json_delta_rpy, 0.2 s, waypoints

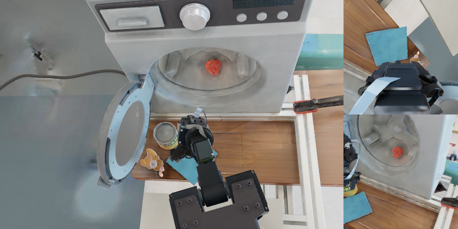R 209 123 111, -3 28 -96, -75 63 21, 41. Camera 0 -1 814, 38 21 -90, 10 -98 -18

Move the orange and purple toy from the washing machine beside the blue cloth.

{"arm": {"position": {"x": -3.9, "y": -3.2, "z": 0.0}, "rotation": {"roll": -0.5, "pitch": 0.6, "yaw": 0.4}, "grip": 0.92}}
